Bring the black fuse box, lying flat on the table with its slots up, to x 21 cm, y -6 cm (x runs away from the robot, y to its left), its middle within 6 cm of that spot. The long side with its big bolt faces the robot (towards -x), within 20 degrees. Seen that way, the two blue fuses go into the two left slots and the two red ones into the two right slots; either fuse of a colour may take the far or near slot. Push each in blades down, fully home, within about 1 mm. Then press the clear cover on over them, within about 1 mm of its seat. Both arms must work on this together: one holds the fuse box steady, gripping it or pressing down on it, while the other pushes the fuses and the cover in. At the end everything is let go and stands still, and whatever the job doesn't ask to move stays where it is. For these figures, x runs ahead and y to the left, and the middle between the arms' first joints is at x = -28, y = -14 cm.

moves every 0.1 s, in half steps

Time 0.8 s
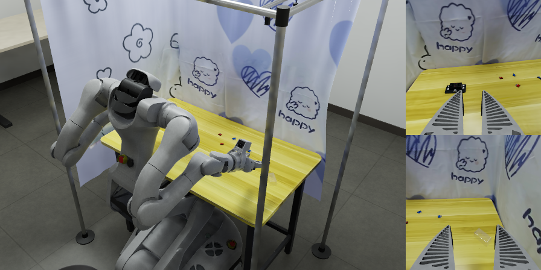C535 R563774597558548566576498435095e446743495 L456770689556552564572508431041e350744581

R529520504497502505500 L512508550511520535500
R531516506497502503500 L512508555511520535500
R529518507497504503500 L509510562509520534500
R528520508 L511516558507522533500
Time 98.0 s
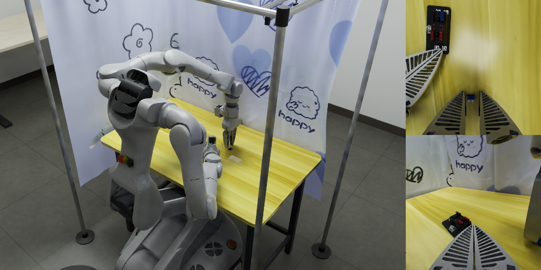C535 R505807673493535593600509504000e489765512 L532806672501600499566500575030e467675652

R502504499
R502504499
R502504499
R502504499
R502504499
R502504499
R502504499 L497502500
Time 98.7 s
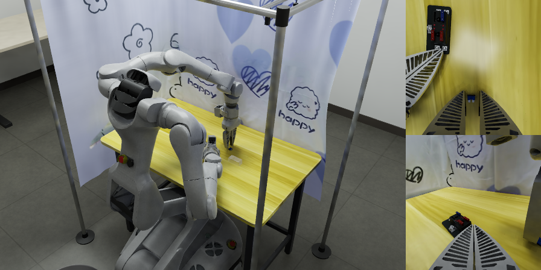C535 R505807673493535593600509504000e489765512 L532806672501600499566500575030e467675651

R502504499 L495504497500502500500
R502504499 L495506497
R502504499 L496508498
R502504499 L497508500
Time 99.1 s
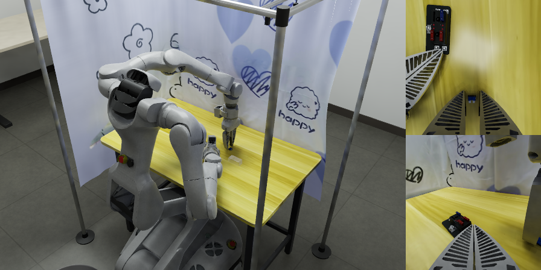C535 R505807673493535593600509504000e489765512 L532807671501600499567500574030e467675652

R502504499 L497508500
R502504499 L497506500
R502504499 L497506500
R502504499 L497506500
